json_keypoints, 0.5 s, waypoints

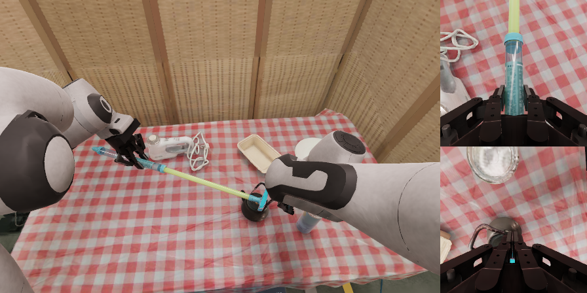R 388 -222 152, 8 20 -98, -94 34 -1, 1. L 556 254 136, -15 -42 -90, -95 32 0, 25. Camera 39 -28 834, 65 0 -76, 1 -100 0
{"right": {"points": [377.7, -245.4, 269.4, 397.8, -225.3, 152.3, 377.7, -218.0, 152.0]}, "left": {"points": [572.9, 304.3, 243.5, 534.0, 261.6, 136.0, 577.0, 247.0, 135.8]}}

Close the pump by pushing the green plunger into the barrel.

{"right": {"points": [405.9, -180.9, 249.2, 423.6, -161.0, 131.8, 404.4, -154.8, 131.7]}, "left": {"points": [570.7, 302.9, 244.4, 545.1, 256.8, 136.2, 564.3, 250.4, 136.3]}}
